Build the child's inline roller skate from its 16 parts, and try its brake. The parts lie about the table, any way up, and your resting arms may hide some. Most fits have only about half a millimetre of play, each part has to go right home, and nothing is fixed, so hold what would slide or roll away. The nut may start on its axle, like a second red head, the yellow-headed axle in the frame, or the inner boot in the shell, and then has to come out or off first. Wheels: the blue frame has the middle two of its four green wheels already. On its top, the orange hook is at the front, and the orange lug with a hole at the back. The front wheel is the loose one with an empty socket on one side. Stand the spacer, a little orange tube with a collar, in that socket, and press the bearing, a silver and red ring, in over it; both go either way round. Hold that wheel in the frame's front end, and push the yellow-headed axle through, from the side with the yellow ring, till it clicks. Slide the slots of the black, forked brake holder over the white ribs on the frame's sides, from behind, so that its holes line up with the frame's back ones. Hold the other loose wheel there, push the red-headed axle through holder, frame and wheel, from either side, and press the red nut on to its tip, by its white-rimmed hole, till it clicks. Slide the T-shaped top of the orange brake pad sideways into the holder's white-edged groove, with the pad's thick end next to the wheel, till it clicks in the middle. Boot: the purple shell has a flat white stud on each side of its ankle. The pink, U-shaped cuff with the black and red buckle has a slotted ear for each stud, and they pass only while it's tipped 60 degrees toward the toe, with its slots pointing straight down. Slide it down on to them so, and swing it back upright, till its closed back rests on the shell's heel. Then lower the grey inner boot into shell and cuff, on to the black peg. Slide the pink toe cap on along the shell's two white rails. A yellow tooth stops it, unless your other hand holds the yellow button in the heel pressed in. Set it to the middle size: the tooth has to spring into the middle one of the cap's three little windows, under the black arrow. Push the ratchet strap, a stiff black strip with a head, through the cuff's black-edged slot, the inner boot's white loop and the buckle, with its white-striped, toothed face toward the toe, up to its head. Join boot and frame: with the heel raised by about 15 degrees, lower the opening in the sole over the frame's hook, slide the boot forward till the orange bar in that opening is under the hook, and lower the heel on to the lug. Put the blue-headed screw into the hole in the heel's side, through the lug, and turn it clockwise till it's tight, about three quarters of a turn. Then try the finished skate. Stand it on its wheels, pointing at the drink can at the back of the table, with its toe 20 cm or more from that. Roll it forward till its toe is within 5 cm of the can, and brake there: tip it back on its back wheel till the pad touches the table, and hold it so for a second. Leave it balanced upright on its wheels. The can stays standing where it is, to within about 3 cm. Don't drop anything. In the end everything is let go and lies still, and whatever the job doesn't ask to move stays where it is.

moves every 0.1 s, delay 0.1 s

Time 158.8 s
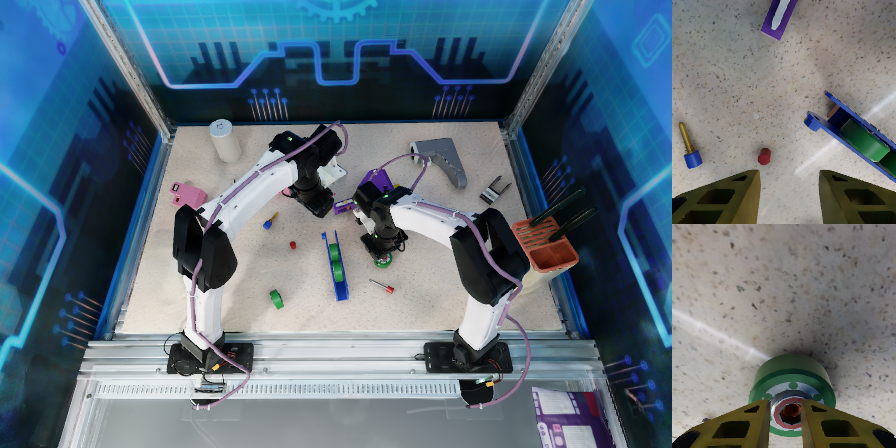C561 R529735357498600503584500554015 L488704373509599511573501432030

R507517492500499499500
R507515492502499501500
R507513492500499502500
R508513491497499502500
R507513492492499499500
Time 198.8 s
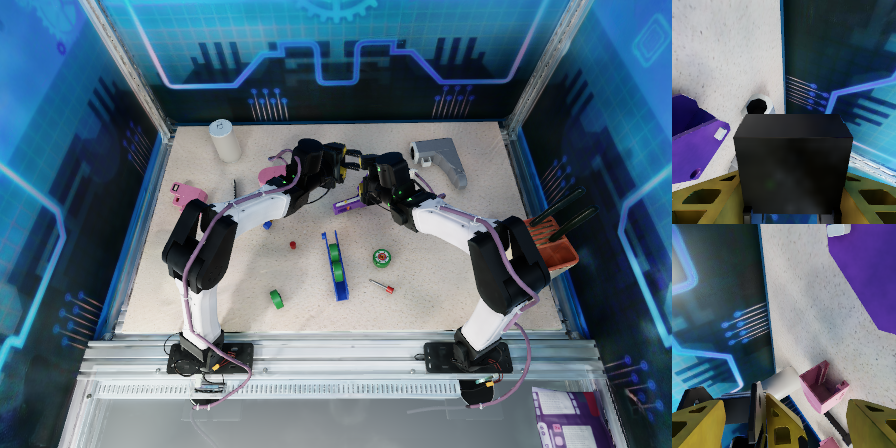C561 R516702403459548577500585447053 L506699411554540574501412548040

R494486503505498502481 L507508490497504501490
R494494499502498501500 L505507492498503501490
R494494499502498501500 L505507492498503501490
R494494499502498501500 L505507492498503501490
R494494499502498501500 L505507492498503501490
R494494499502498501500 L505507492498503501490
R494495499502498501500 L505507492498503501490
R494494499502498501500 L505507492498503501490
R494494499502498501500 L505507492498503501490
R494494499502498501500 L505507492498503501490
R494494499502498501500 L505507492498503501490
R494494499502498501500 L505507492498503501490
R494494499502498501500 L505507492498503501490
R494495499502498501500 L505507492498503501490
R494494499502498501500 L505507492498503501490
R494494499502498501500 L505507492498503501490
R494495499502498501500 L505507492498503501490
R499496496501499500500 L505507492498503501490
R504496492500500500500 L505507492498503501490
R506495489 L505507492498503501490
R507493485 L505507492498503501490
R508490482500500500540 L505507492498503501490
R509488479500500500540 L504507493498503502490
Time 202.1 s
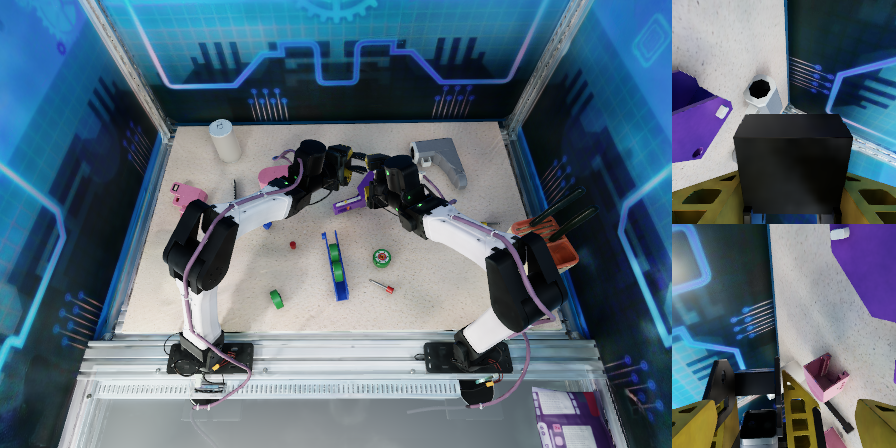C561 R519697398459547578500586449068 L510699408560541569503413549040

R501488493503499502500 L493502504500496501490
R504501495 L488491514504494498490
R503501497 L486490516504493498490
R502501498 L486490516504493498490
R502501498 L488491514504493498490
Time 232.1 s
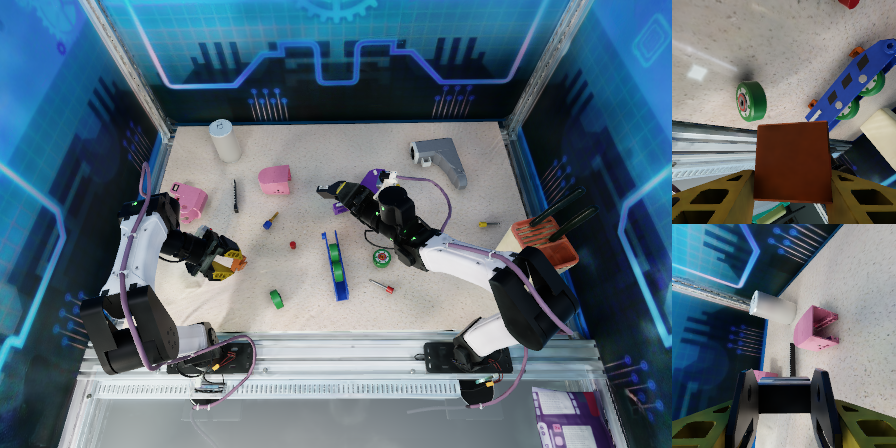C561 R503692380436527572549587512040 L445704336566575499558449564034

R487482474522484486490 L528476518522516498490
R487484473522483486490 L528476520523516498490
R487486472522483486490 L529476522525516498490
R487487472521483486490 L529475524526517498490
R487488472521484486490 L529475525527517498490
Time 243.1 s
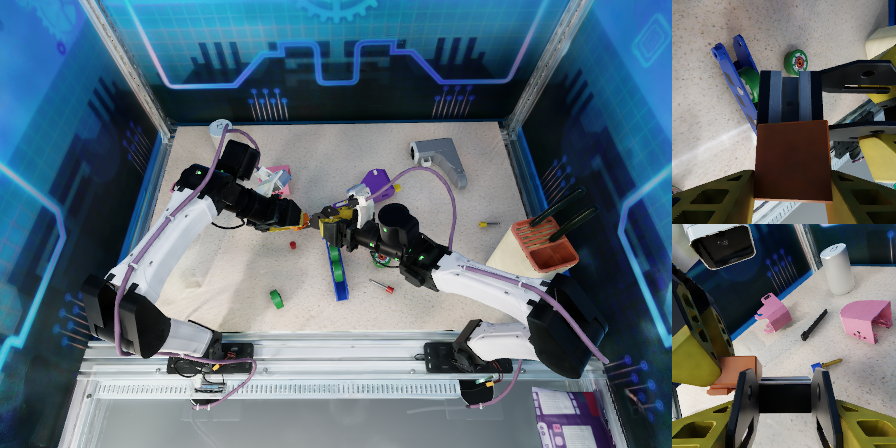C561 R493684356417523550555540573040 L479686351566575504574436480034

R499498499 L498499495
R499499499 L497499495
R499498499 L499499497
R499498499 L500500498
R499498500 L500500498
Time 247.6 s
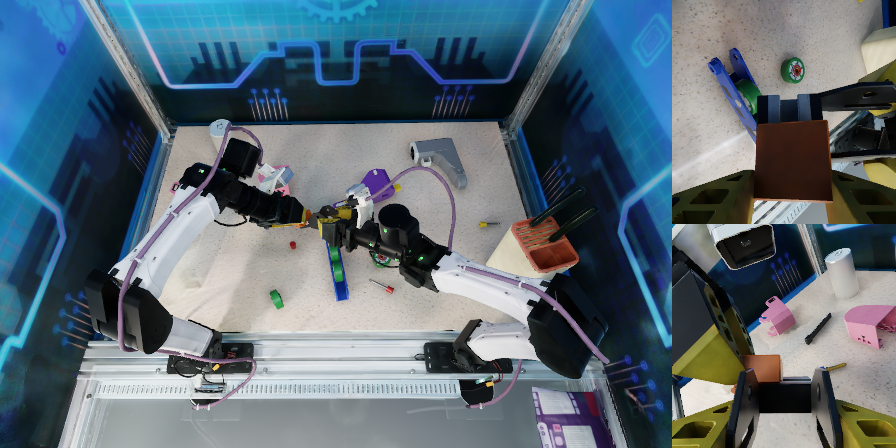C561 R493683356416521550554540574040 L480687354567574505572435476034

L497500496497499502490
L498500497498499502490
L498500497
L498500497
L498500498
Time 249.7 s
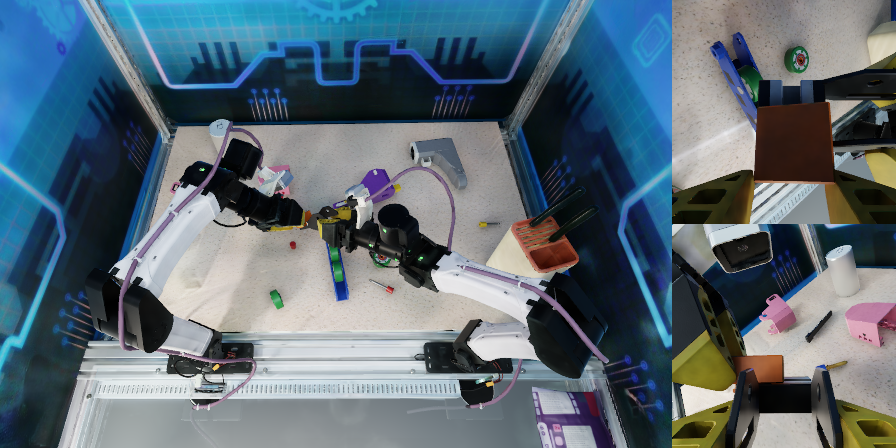C561 R492684356416522549554540574040 L479687352566576502574436480036

L501500503
L502500503
L502500502
L501500502501500499507
L500500501501500500507
hold
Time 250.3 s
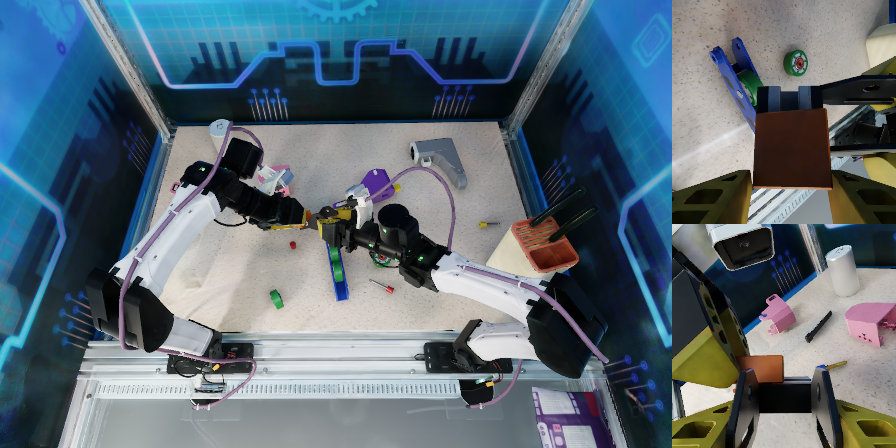C561 R492684356416522549554540574040 L480687353566575503574436479041

hold
hold
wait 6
L500501500500500500529
L500501500500500500529
L500501499500500500515
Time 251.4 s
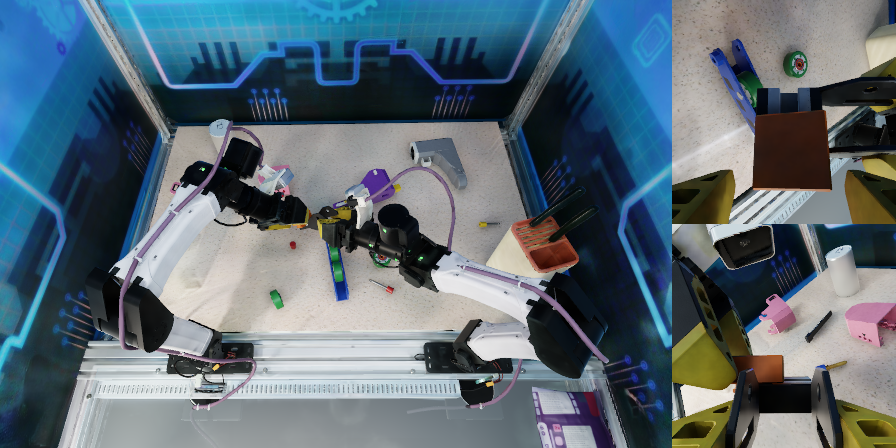C561 R492684356416522549554540574040 L480687353566575503574436479064

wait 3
L493494499
L487487498
L482481497
L480476496
L487481493
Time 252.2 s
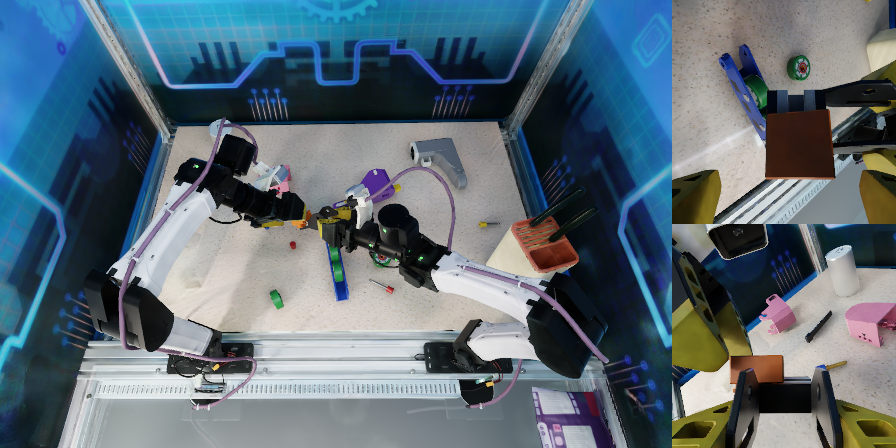C561 R492684356416522549554540574040 L477684355565575506575437478071

L493489490497502499500
L498495489495502499500
L499495490496502498500
L500494492496501498500
L500494493497501498500
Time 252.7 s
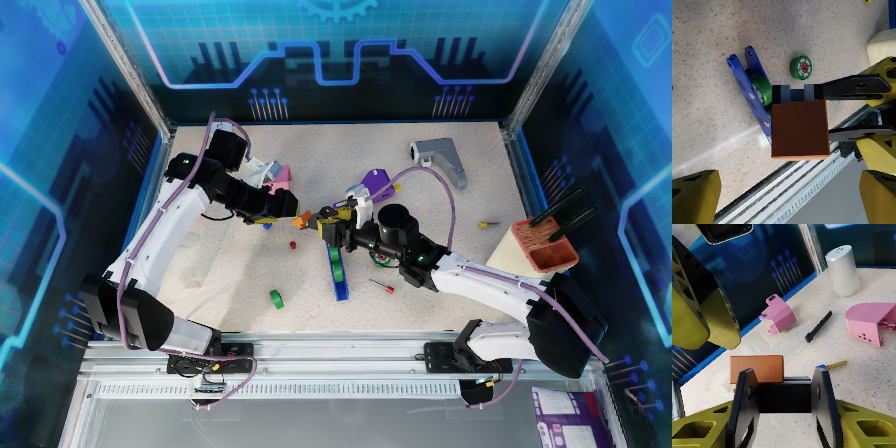C561 R492684356416522549554540574040 L474682354565576506575438477071

L500494495497501498500
L500495497
L500498498
hold
L501502500
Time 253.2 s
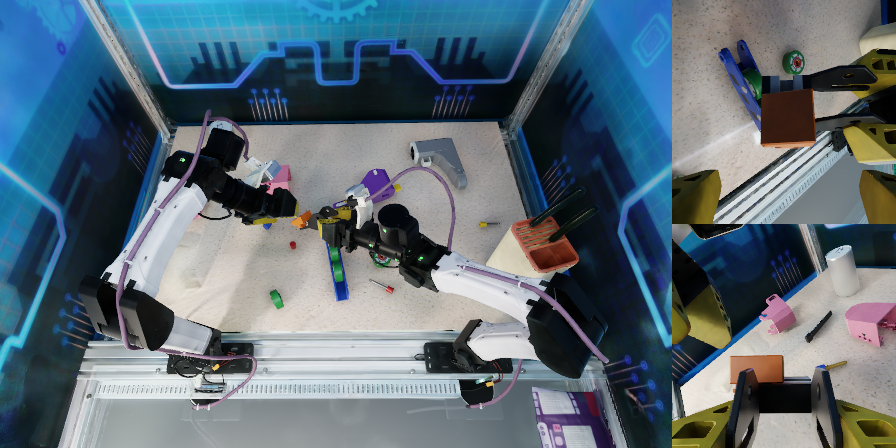C561 R492684356416522549554540574040 L474680353566575504573436478071

L500502501
L500502501
L500502501
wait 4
R502502502496502500490
R504503504492504500490 L500500500
R507505506486507500490 L503503501504501501518
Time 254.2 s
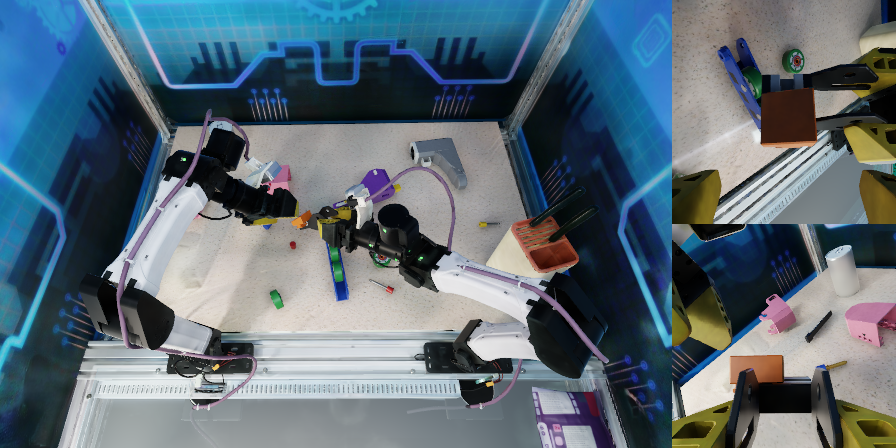C561 R492684356416522549554540574040 L474680353566575503573436478071

R509506507482509500490 L505506502509502502518
R510503509479510500490 L509510502514504503510
R511500512478512501490 L511512504520505504500
R513501512476513501490 L513508508527505504500
R513505511475513500490 L513506512531505504500
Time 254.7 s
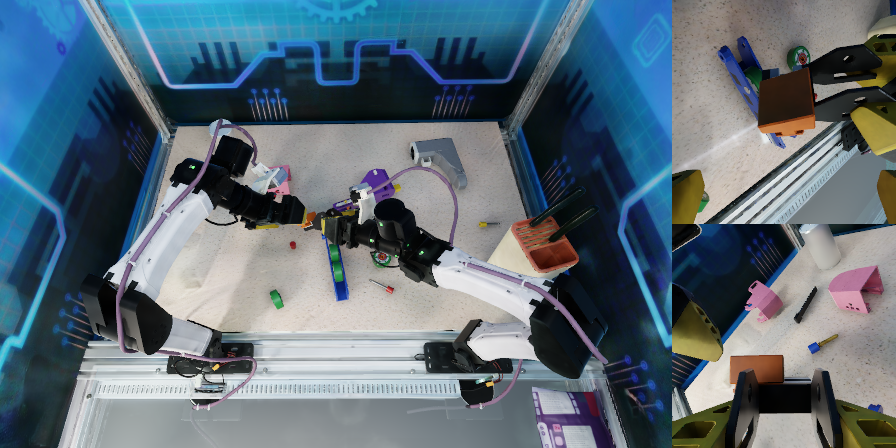C561 R495687358422535551561556556040 L477686351564576506574440469089

R514509510473513499490 L514505516533505504500
R514512510472513498490 L515505518534505504500
R513515510472513498490 L515504520535505503500
R513519508471512497490 L515503520536505503500
R512521506470511497490 L516500522537505502500
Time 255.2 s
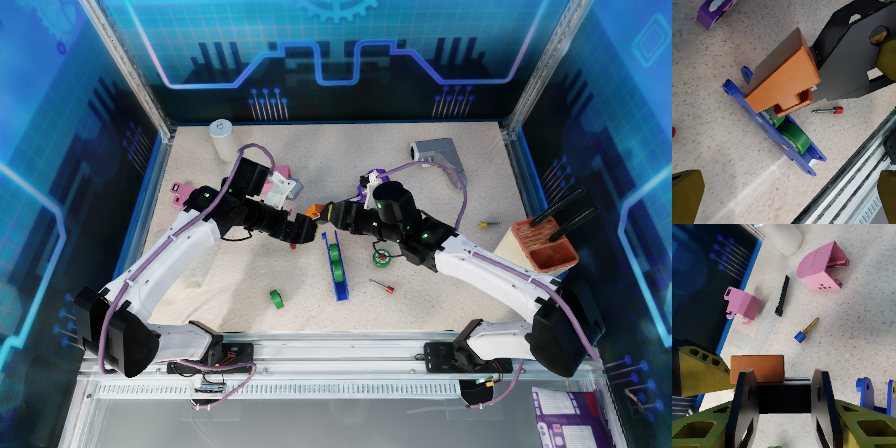C561 R500688363429548551567567531040 L482692352561577519573455448089

R512519506470511498490 L517498522537505502500
R511517504470511498490 L517496522537504501500
R511517502470510499490 L516495522538504501500
R511517500470510499490 L516493522538504500500
R511518499469510499490 L517490522538504500500
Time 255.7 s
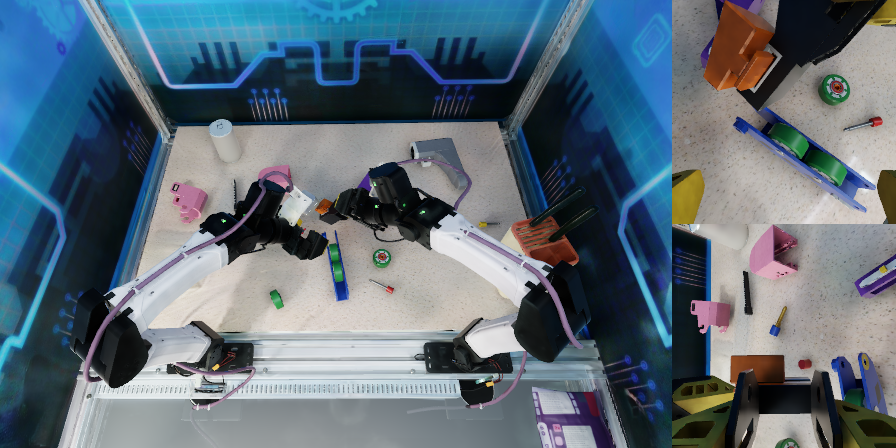C561 R505692368438564545571570498040 L487700354560572536567479429089

R511518498469510499490 L518488522538503499500
R511518498468510499490 L518487521539503498500
R512518497468510499490 L517487521537503498500
R512518496468510499490 L516486521536503498500
R512518494468509499490 L516484521533502497500
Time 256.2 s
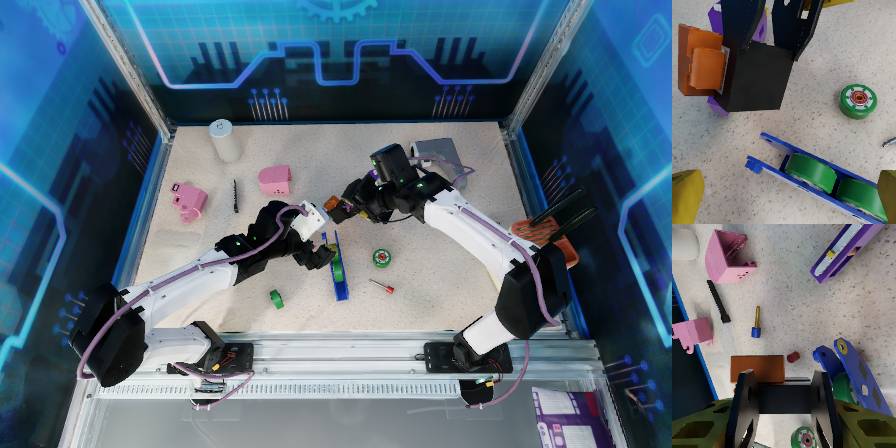C561 R509695372444576533569565467040 L493706357561561551559508420089

R511517493467509499490 L515487519529501497500
R511517492467509500490 L514487518524500496500
R511516490468509500490 L513486517520499496500
R508514487474507500490 L510484515516498495500
R506511485477505500490 L509485512512497495500
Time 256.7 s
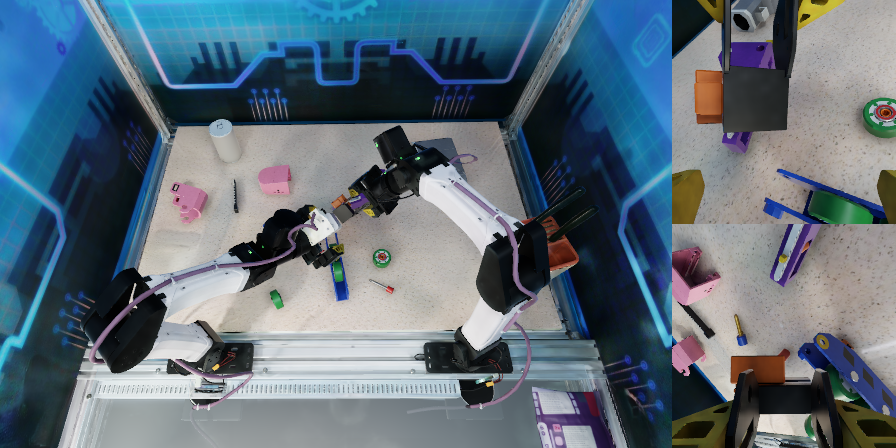C561 R513700376448584517562551440040 L498708361564549559553527420089

R504509485480504500490 L507487511510497495500
R505508488481504500490 L507489511508497495500
R505509490482504500490 L507489511508497495500
R505510490481504499490 L506486510508497495500
R505510489480504499490 L505483509508497495500
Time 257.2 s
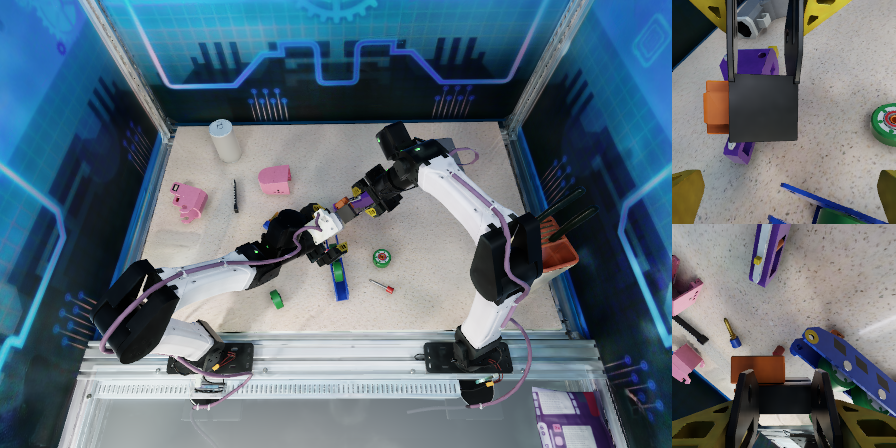C561 R515701376448585511559544432040 L500709363564548560553529420089

R504509488482503500490 L504481508508496495500
R504508486485502500490 L504481507507496495500
R502506485487500500490 L503481507507496495500
R501506486489500500490 L504481507507497494500
R501505487489500500490 L503482507507497494500
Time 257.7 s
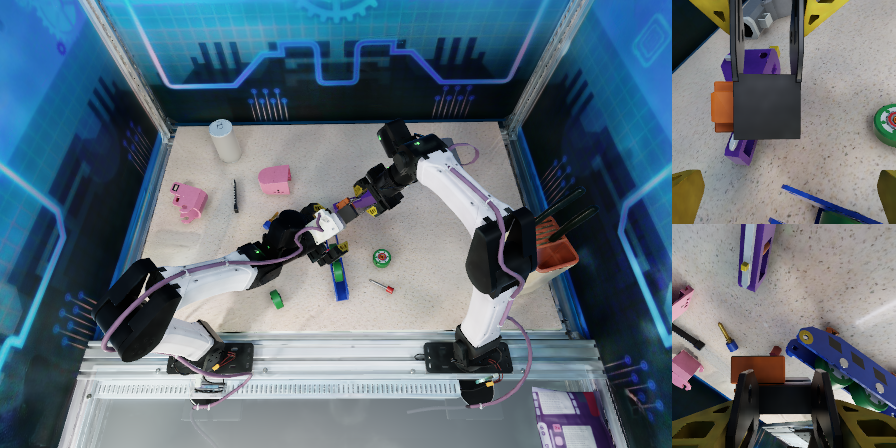C561 R516702377449586506557539428040 L500709364563547561553530421089

R501506488489500500490 L503485505505498495500
R501505489491500500490 L502490503503499497500
R502504490493500499490 L501495501
R502502492495500499490 L500497500
R501501496 L500498500
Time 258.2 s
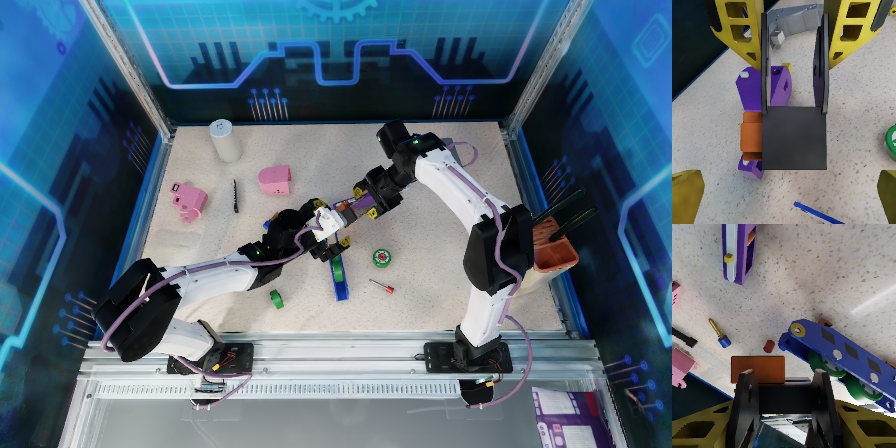C561 R515703375449586500557534425040 L501705365564542565556533424089

hold
hold
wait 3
L504501503
L508503507
L511504510
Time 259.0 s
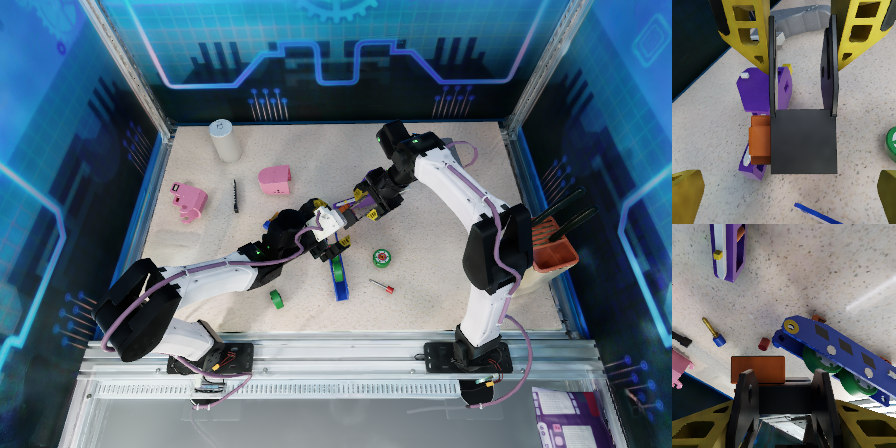C561 R516703374449586498557532424040 L501705365564541565556533424089

L512507512
L511509510
L510508510
L508507507
L507506506
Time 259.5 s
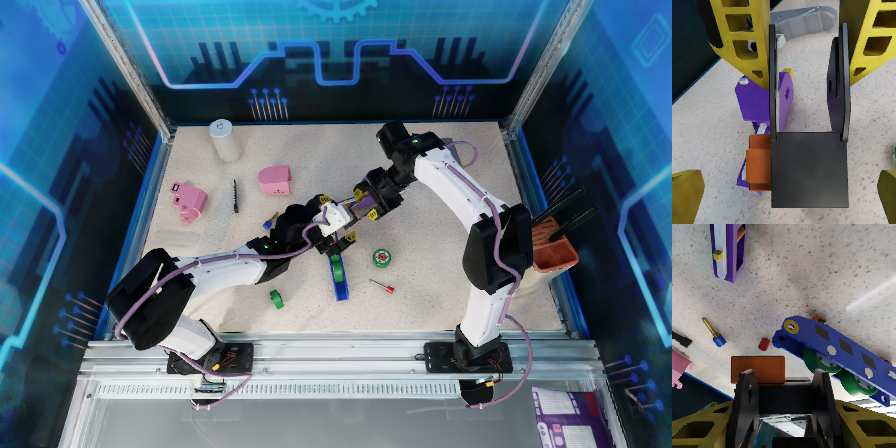C561 R516703374449586498557532424040 L505706369564541565556533424089

L507506506
L507507507
L508508507
L508508507
L507508507
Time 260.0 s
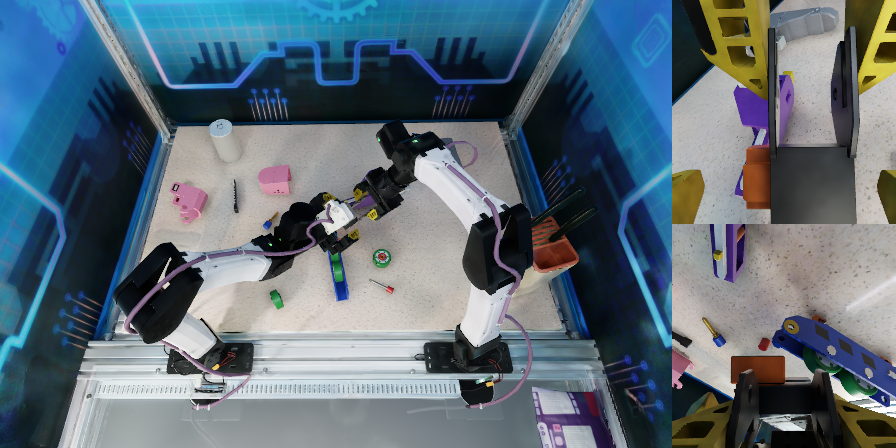C561 R516703374449586498557532424040 L506707371564541565556533424089

L506507505
L504506503
L503506502
L503505502
L502506502
L502506502
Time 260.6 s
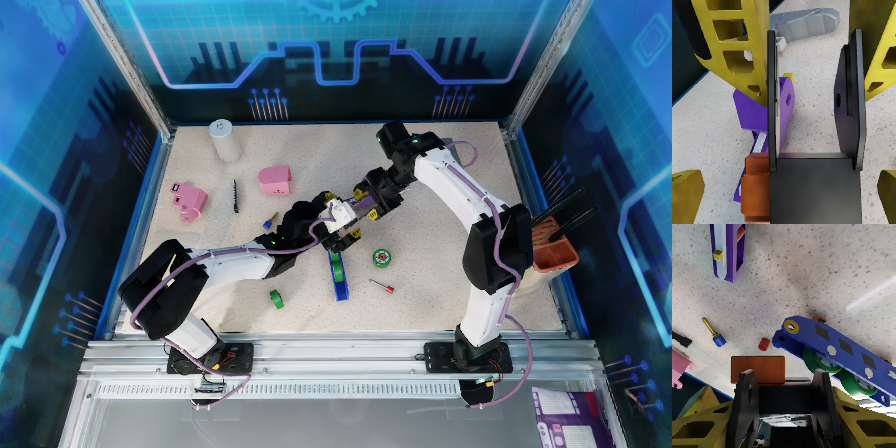C561 R516703374449586498557532424040 L507707372564541565556533424089

L502505501
L501503501
hold
hold
hold
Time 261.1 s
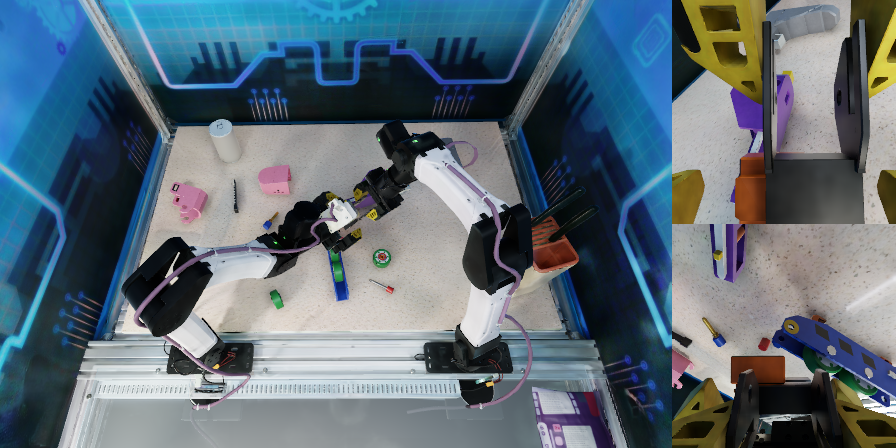C561 R516703374449586498557532424040 L508709372564541565556533424089

L500501500500499500469
L500501500500499500469
L500501499500500500484
hold
hold
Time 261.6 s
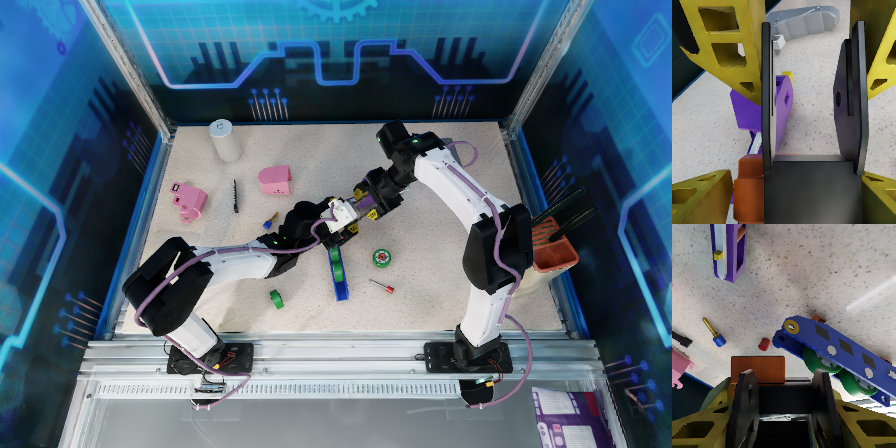C561 R516703374449586498557532424040 L508709372564541565556532424059

hold
L500501499500500500492
L501502498500500500492
L500502498500500500490
L500502498500499500494
L500502498500499500492
L499502498500499500495
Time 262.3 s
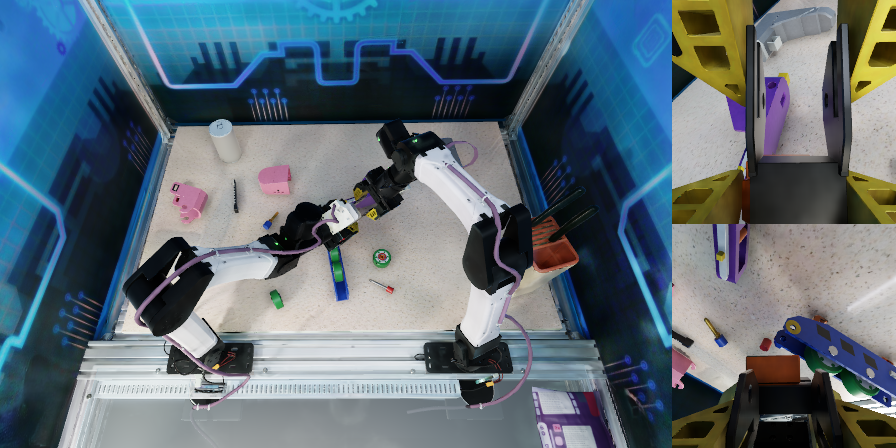C561 R516703374449586499557532424040 L509709372565541564556532423045

L499502498500499500492
L499502498500499500494
L499502499500499500487
L499502499500499500487
L499502499500499500488
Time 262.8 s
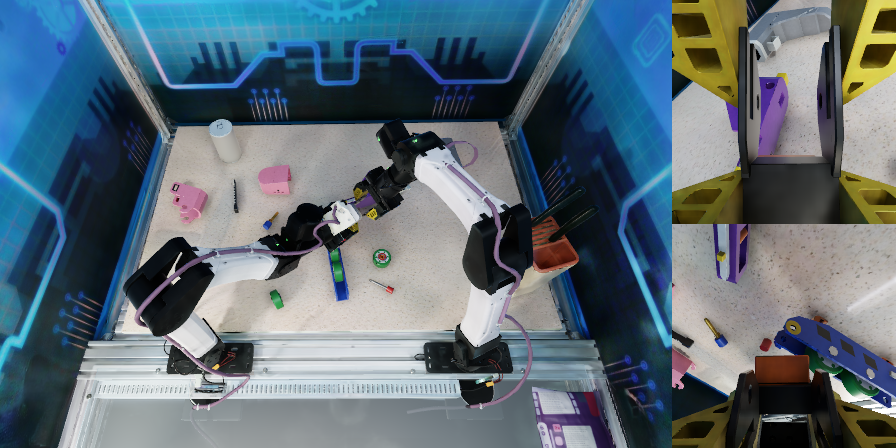C561 R516703374449586499557533424040 L509709371564541564556533424040

L499502499
L499502499
L499502499
L498502499
L498502499
L498502499
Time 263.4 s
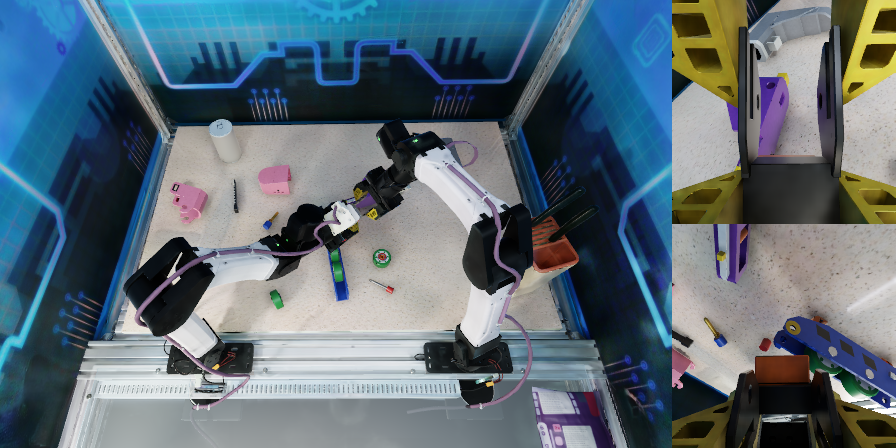C561 R516703374449586499557533425040 L509709371564541565556533424040

L498502499
L499502499
L499502499
L499502499
hold
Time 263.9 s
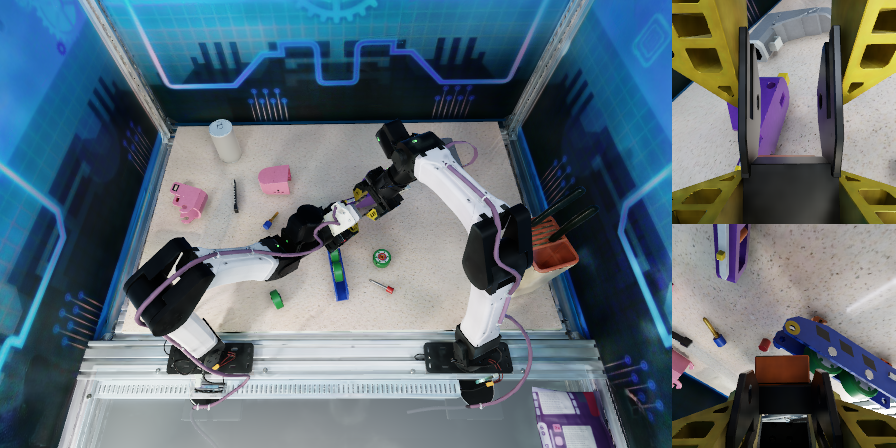C561 R515703374449586499558533425040 L509709371564541565556533424040

hold
hold
hold
R501500499500501501522
R501500499500501501522
R501501499500500501516
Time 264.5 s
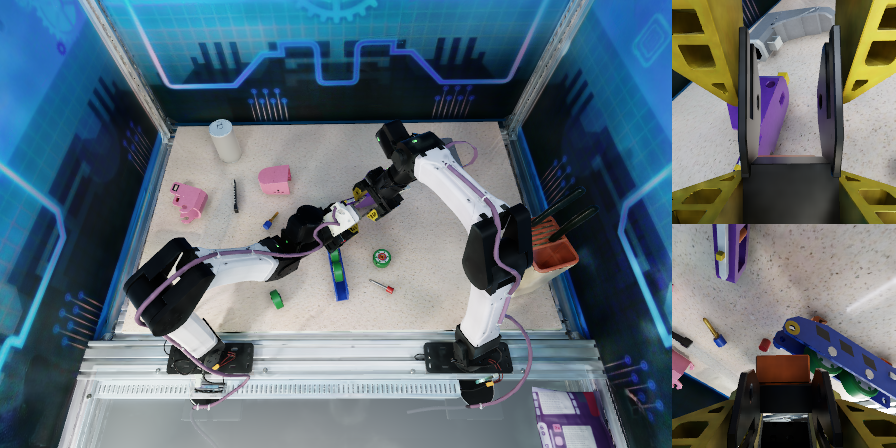C561 R516703374449586498557532424052 L509710371564541565556533424040

R499499498 L501497501
R498498499 L501497501
R498498499 L501497501
R499497499 L501497501
R499497500 L501497501
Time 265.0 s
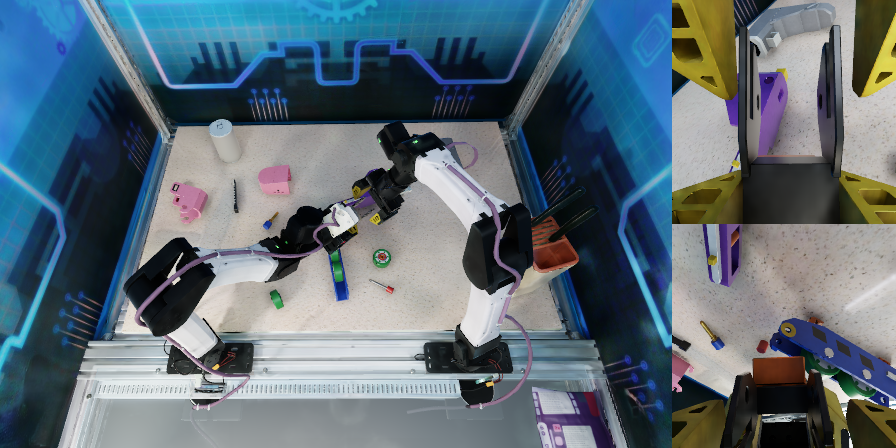C561 R516704374449586498556531423060 L509710370564542565556532424040

R503489500 L501497501
R508481500 L501497501
R513474500 L501497501
R515466501 L501497501
R515464499 L501497501
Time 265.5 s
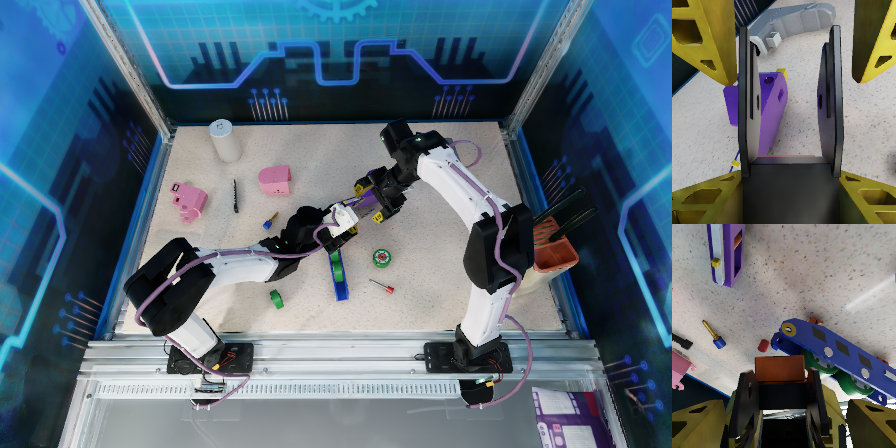C561 R518702375449586498556532424060 L509710370564542565556532424040

R514466496 L501497502
R511475493 L501497502
R507482493 L501497501
R504487493
R503487495
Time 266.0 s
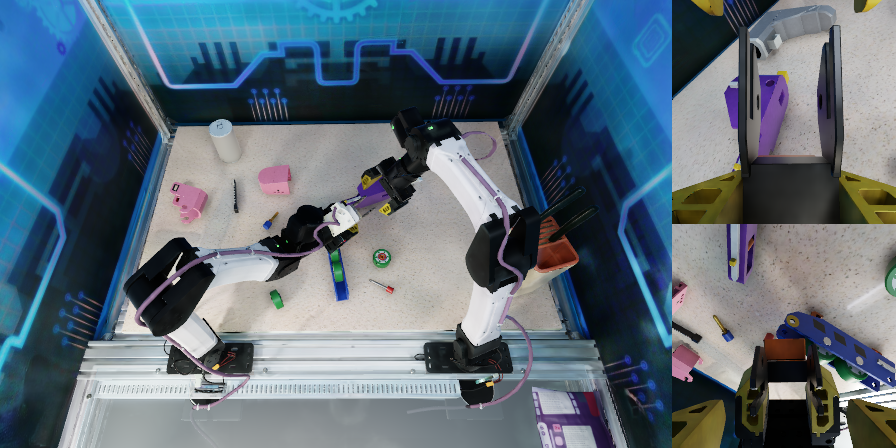C561 R521695375449586498556532424060 L509710371564541565556532424040

R502487497
R502487497
R502489498
R502492498
R501496499
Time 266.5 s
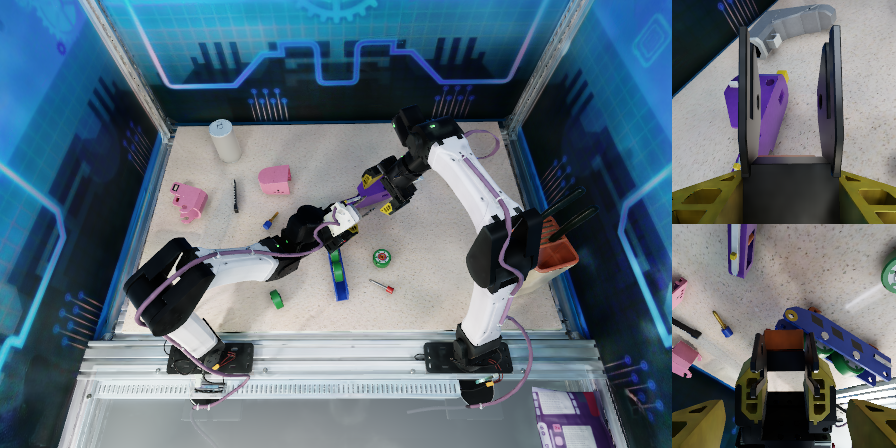C561 R522692374448586499557533425060 L509710371564541565556532424040

hold
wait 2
R502507504501503496500 L493501502499496501490
R505513506502506493500 L487503504497491502490
R508522509503509488500 L478503506496485503490
R512532511503512484500 L470502508495481504490
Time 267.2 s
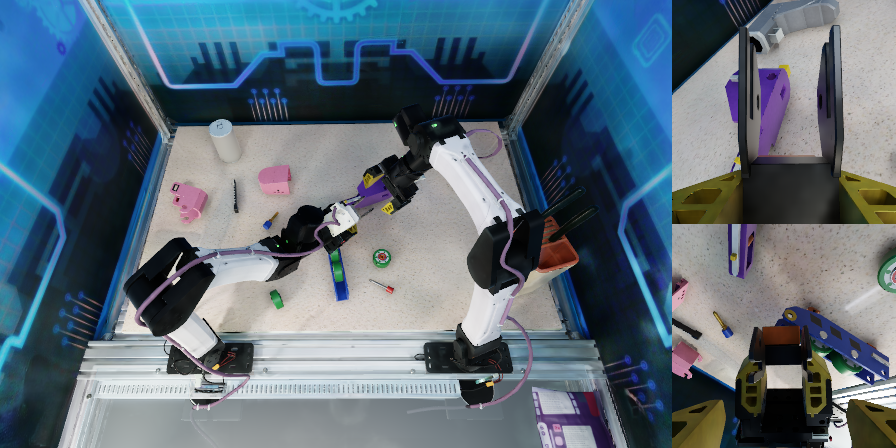C561 R523693374450587500556532424060 L508711371561544566558532425040

R512541509504512480500 L462498506495477504490
R511546506506510478500 L457498504494475504490
R508546497507503477500 L454498496492476503490
R506542491508498478500 L453500488490479502490
R502534486509491481500 L464498482489489499490
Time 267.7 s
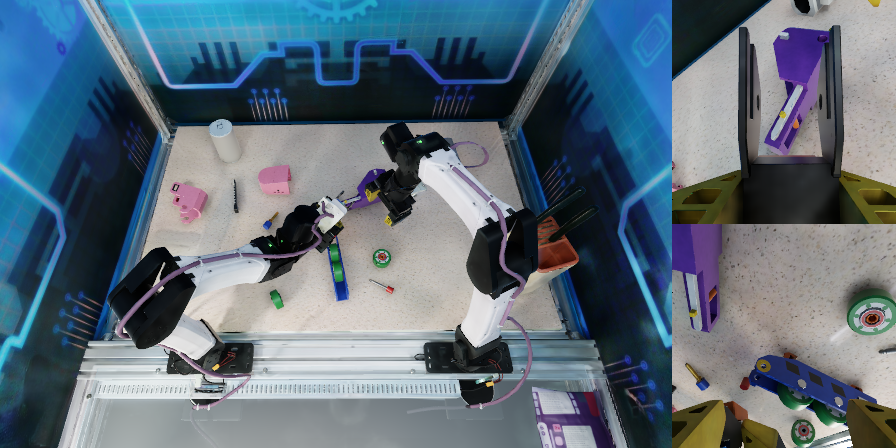C561 R526706372469595503558521421060 L496709372542550576573531439040

R499529483509486483500 L474499477489497497490
R496522483509482485500 L488498486492506496490
R493519483510479486500 L496496497494511496490
R493515486510480487500 L499493512499511497490
R494513488510481488500 L502485522504510499490
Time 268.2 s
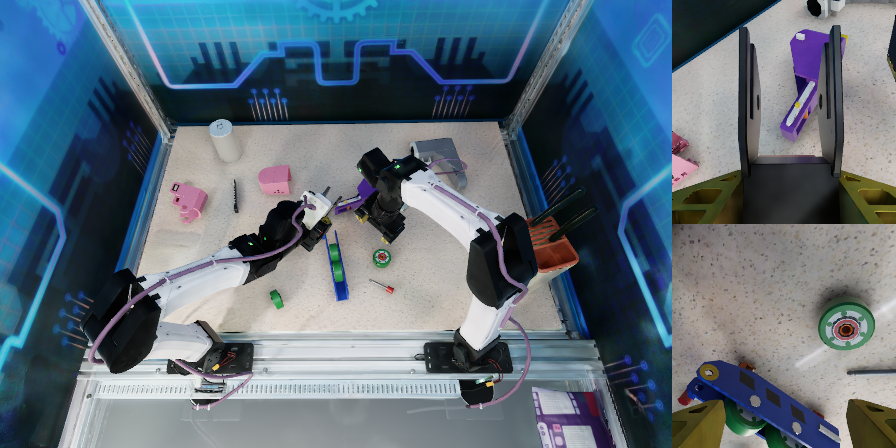C561 R522714363483598505575516436060 L490703370544552574576522439040

R496511492509484489500 L505480525507508499490
R495510492510484489500 L504480531509505500490
R493510491511482489500 L501482535510503501490
R495509493510486491500 L500485529509502501490
R493507493512485491500 L499484527509501501490
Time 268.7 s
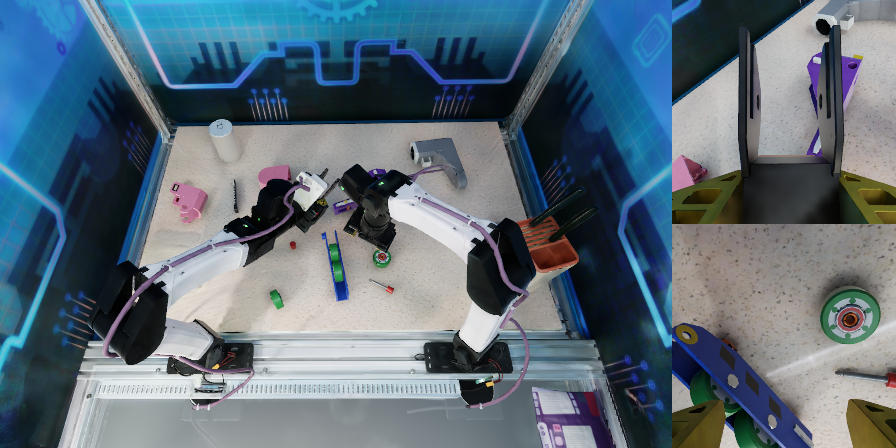C561 R517715356490599510590514459060 L488696382546547575574527438040

R492506493514483490500 L499484525509501501490
R487504491516480489500 L500489520507501500490
R485503490517479489500 L501493514506501500490
R485501492518480490500 L503497507504502499490
R485500492519481491500 L504497505503502499490
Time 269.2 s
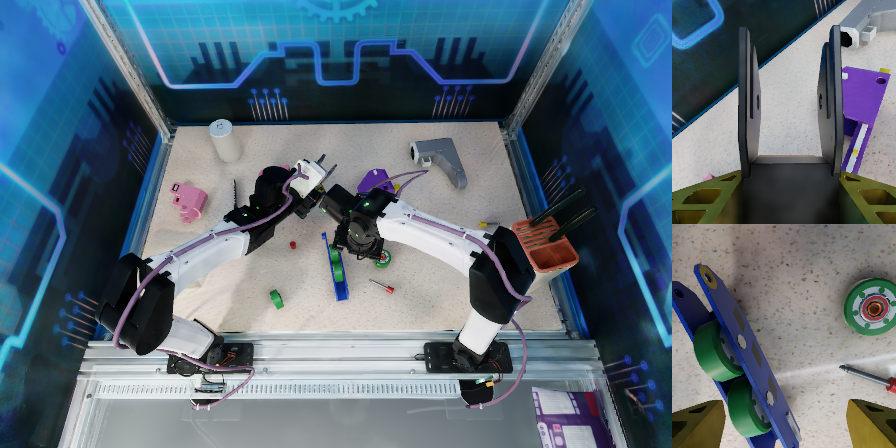C561 R511715350492598519598511482060 L487693387544544578574532440040

R485498493520482492500 L504498505503502499490
R486497495519484493500 L504498505503502499490
R491498499517489494500 L503498504
R493499502515492494500 L501498503
R495500502514493495500 L500498502
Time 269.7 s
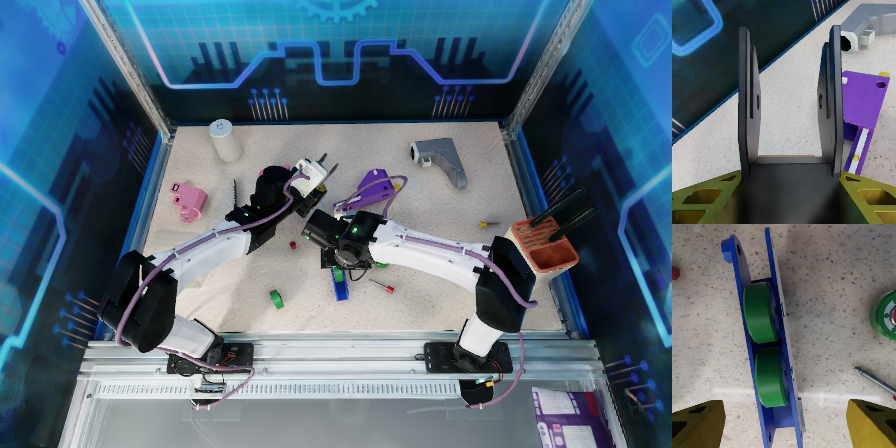C561 R504712344491594532600507506060 L488692388546542578573533440040

R495500502513494495500
R495500502512495496500
R496500502512495497500 L500503499
R496500502511496497500 L500503499
R496500501511496497500 L499502499
